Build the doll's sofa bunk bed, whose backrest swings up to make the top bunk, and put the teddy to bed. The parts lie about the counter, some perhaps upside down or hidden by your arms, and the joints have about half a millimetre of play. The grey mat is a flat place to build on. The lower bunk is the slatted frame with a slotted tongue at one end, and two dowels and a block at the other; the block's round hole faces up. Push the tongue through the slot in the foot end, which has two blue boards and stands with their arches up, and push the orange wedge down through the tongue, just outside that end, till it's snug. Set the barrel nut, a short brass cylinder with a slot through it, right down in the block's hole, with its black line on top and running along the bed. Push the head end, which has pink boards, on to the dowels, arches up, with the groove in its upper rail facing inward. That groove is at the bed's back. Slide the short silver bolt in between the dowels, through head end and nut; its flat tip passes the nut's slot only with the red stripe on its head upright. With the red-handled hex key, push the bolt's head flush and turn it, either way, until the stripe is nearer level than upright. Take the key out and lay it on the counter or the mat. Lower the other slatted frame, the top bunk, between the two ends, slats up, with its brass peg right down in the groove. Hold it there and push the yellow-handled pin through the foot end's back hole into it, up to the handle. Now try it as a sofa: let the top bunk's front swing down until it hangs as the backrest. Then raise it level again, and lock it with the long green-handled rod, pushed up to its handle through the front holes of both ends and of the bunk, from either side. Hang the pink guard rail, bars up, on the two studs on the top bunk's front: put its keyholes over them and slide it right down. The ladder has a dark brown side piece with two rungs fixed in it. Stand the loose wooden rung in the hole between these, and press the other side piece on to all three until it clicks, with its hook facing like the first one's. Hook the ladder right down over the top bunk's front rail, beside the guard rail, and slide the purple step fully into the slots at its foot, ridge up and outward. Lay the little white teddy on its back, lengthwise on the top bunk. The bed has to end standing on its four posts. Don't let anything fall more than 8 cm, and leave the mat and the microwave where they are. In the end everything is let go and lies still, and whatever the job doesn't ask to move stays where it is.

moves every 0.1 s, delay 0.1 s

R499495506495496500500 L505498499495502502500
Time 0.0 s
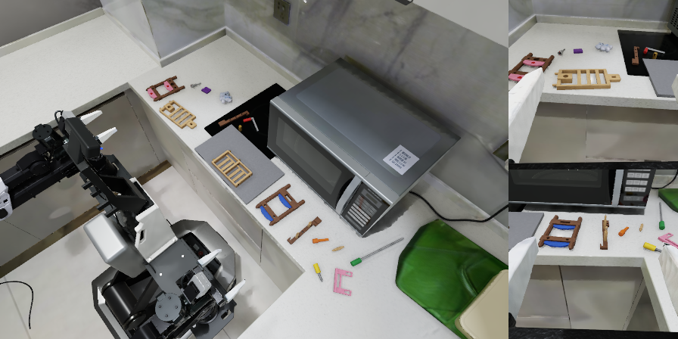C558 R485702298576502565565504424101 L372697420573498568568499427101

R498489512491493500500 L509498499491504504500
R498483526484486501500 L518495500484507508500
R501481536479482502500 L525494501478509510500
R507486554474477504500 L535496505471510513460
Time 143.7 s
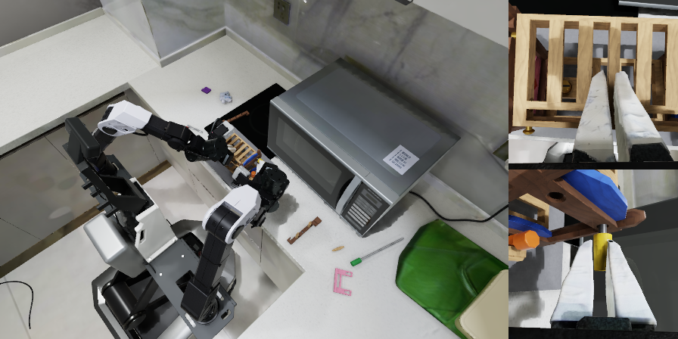C558 R504713388488530594544416533015 L481714402555564553569501428008

L501500498
L501500498
L501500498
L501500498
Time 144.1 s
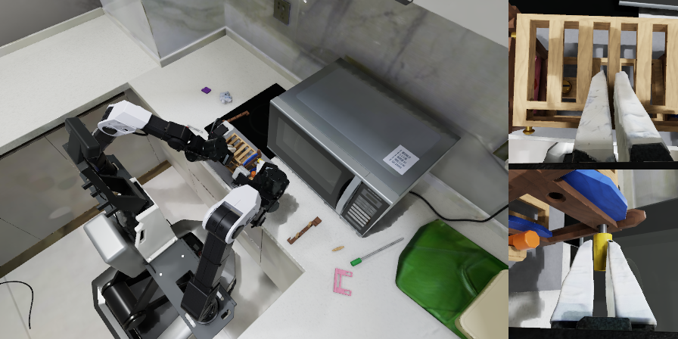C558 R504713389488530594544416533015 L481714402555564553569501428008

R499500499 L501501498
R498499499 L501502499
R497500500 L501502500
R496500501 L501502500500500501493
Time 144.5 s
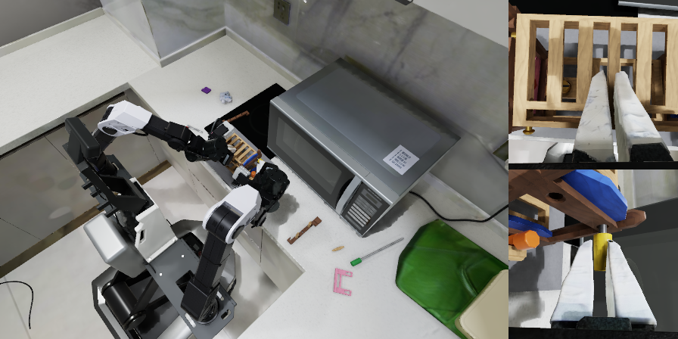C558 R504713389487530594544417533015 L481714401556564553569501427008

R497500502 L499502503
R496500503 L499502503
R497500502 L499502502
R497500502 L499501502
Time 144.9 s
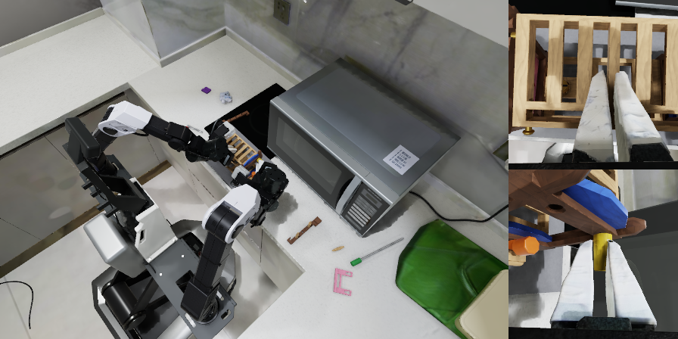C558 R503713389487530594544416533015 L481714401556564553568501427008

R497500501 L499501502
R498500501 L500502502
R498500501 L500502502
R497500501 L499502502
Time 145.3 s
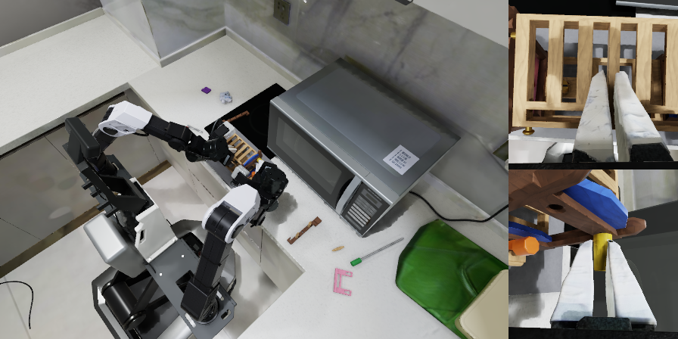C558 R503713389488530594544416533015 L481714401556564553568501427008

R497500501 L499501502
R498500501
R498500500
R498500500
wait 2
R499500499500500500509 L498500501501500500509
R501501497 L497499502
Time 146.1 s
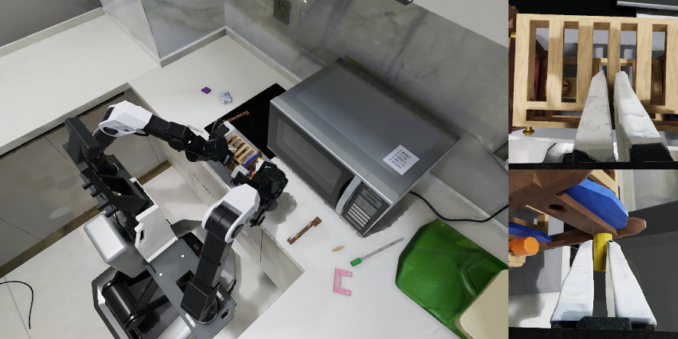C558 R503713389488530594544416533015 L481714402555564553569501427008

R501500497500500500514 L498501502504500496500
R501500498500501500512 L499504501507500492500
R506501498499503499507 L498509502511500490500
R507501497 L498511503512500489500
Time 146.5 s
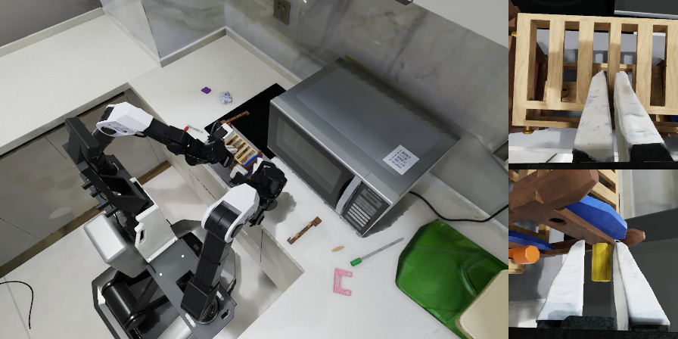C558 R502712390486530594543416533026 L482715402561556557568501427008

R507498489 L499512504512499489500
R508495481 L499513505511499489500
R513488473500505501500 L500514507511499489500
R520482468499508503500 L499514509512499489500
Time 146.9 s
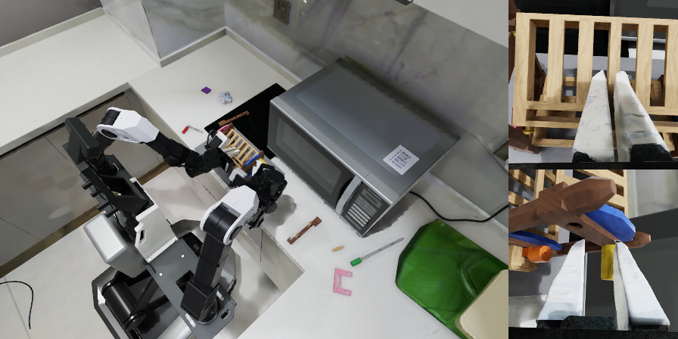C558 R501712386485531594544417534026 L484717402569534564568500426008

R535491462497518509500 L500513511512498490500
R548502457495526514500 L500513512511498490500
R555513453494531517505 L501511512510498491500
R556517451494533519505 L501510512509498491500
